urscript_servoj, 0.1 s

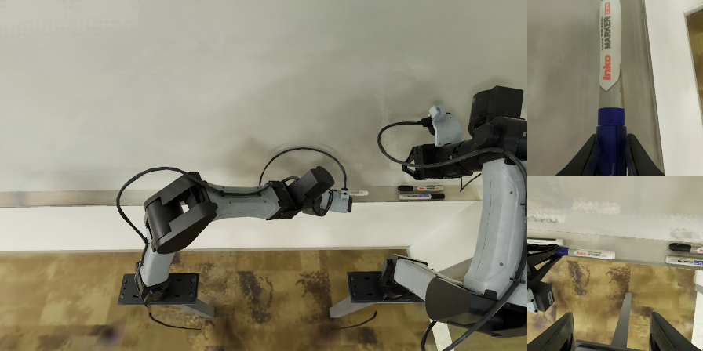R joints -15 66 89 -91 -15 -17, 205 -319 285, 41 16 -90, 11 -99 -13, 49. L joints -65 116 74 0 -8 44, 249 -165 68, 44 -60 -67, -81 5 -58, 18. Camera -131 7 844, 49 2 -87, -1 -100 -2
servoj([-0.2684, 1.1482, 1.5473, -1.5962, -0.2656, -0.2971]) # right
rq_move(129) # right
servoj([-1.1297, 2.0238, 1.2854, 0.0002, -0.1389, 0.7679]) # left
rq_move(209) # left

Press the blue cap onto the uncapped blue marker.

servoj([-0.2719, 1.1571, 1.5683, -1.5683, -0.2401, -0.3222]) # right
rq_move(126) # right
servoj([-1.1633, 2.1374, 1.3741, 0.0829, -0.1664, 0.6972]) # left
rq_move(255) # left
